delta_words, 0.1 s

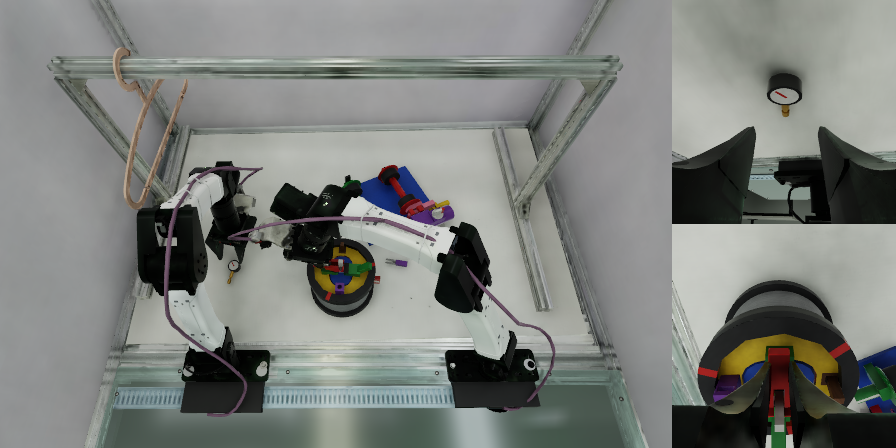R -75 814 378, -32 95 4, 8 -1 100, 16. L -308 907 445, -5 99 -11, 98 3 -20, 51. Camera 969, -3 86 51, 100 4 0

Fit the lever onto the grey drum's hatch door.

R right 4 down 5 near 2 tipright 1 close 4 L right 0 tipaway 0 open 1
